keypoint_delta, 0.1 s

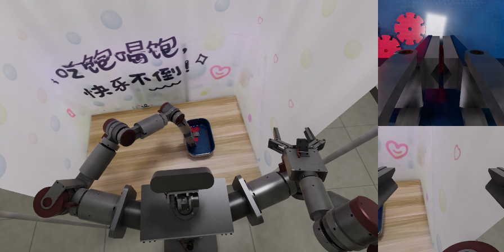R 325 602 316, 16 42 89, 98 -17 -10, 82. L 16 1149 506, 21 97 6, 26 1 -97, 3. Camera 1171, -1 88 48, 100 1 0

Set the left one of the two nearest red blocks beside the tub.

R500500500 L501500499499500503501500494
